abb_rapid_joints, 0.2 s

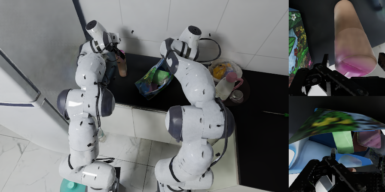R joints -6 6 4 -106 16 122 -74, 636 -187 237, 18 23 -96, -89 46 -6, 64. L joints -12 27 15 -84 -30 124 57, 763 149 210, 29 -29 -91, 70 71 0, 87. Camera -121 -50 1087, 53 2 -85, 2 -100 -1
T_ROB_R: MoveAbsJ [-5.8,6.3,4.0,-106.4,15.6,122.3,-74.3], vmax, fine, tool0;
T_ROB_R: g_MoveTo 64.4;
T_ROB_L: MoveAbsJ [-11.9,27.3,14.6,-84.0,-29.7,124.3,56.8], vmax, fine, tool0;
T_ROB_L: g_MoveTo 87.2;

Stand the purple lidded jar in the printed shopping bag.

T_ROB_R: MoveAbsJ [-6.8,4.0,3.1,-107.3,15.1,120.4,-73.7], vmax, fine, tool0;
T_ROB_R: g_MoveTo 64.2;
T_ROB_L: MoveAbsJ [-11.9,27.3,14.6,-84.0,-29.8,124.3,56.8], vmax, fine, tool0;
T_ROB_L: g_MoveTo 87.5;
